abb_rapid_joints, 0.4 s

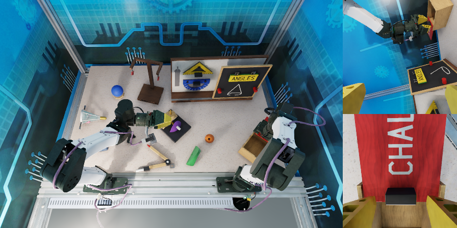R joints -34 77 48 -48 2 9, 213 -452 88, 16 -15 -98, -67 -74 0, 54. L joints -27 78 34 38 63 113, 216 13 246, -5 -100 -5, 31 4 -95, 86. Camera -158 -4 961, 50 0 -87, -1 -100 -1
T_ROB_R: MoveAbsJ [-34.1,76.7,48.2,-48.3,1.9,9.0], vmax, fine, tool0;
T_ROB_R: g_MoveTo 54.3;
T_ROB_L: MoveAbsJ [-26.9,78.2,34.2,38.3,62.7,112.6], vmax, fine, tool0;
T_ROB_L: g_MoveTo 86.0;

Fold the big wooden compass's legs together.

T_ROB_R: MoveAbsJ [-33.7,71.7,54.1,-58.0,2.1,9.4], vmax, fine, tool0;
T_ROB_R: g_MoveTo 54.8;
T_ROB_L: MoveAbsJ [-41.9,70.2,39.2,5.6,24.4,108.0], vmax, fine, tool0;
T_ROB_L: g_MoveTo 86.5;
